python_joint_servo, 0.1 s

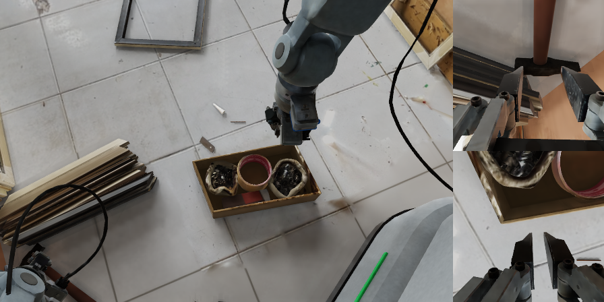R joints 21 61 -119 92 14 -15 -24, 338 -212 97, 0 1 -100, 74 68 0, 12. L joints -1 -53 96 -53 56 -7 13, 582 364 59, 44 3 -90, -8 100 0, 36. Camera 219 147 864, 23 -30 -93, -78 -62 0
right.servo_j([0.371, 1.059, -2.078, 1.610, 0.245, -0.257, -0.427])
right.gripper.move(0.012)
left.servo_j([-0.024, -0.929, 1.673, -0.932, 0.980, -0.124, 0.225])
left.gripper.move(0.036)

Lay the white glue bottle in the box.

right.servo_j([0.378, 1.006, -2.090, 1.560, 0.262, -0.207, -0.431])
right.gripper.move(0.013)
